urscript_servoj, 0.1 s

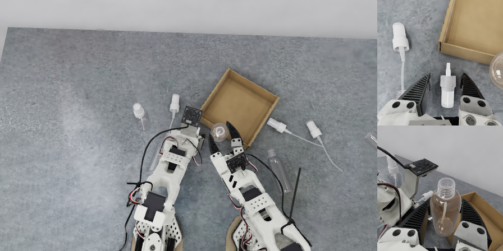R joints -33 -46 84 -25 -81, 203 -8 126, 86 48 -17, 51 -85 13, 37. L joints 9 -5 51 10 -87, 223 49 33, 57 -16 -81, -26 -97 1, 40. Camera -6 50 848, 29 1 -96, 5 -100 1
servoj([-0.5774, -0.8108, 1.4600, -0.4357, -1.4107]) # right
rq_move(170) # right
servoj([0.1650, -0.0915, 0.8888, 0.1762, -1.5117]) # left
rq_move(166) # left

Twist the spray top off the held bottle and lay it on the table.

servoj([-0.6300, -0.6175, 1.4797, -0.5770, -1.4746]) # right
rq_move(255) # right
servoj([0.0903, -0.2517, 0.8037, 0.4081, -1.5211]) # left
rq_move(157) # left
